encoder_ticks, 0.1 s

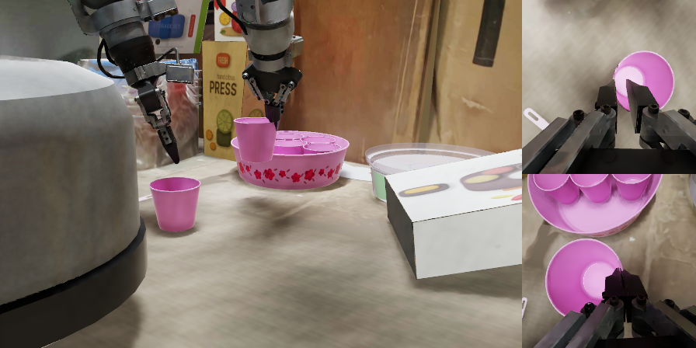R joints -19 42 -67 107 91 -12 41, 378 -84 146, 42 28 -86, 34 -93 -13, 2. L joints 18 -55 82 -109 -90 17 -46, 218 -12 106, 18 -32 -93, -63 -76 14, 12. Camera -255 -643 291, 70 66 -26, 69 -73 1
1834,2525,1283,3265,3080,1915,2510,2,2255,1425,2979,807,1023,2245,1522,12

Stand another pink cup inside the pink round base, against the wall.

1861,2535,1302,3254,3104,1889,2504,0,2255,1426,2978,807,1024,2245,1523,12
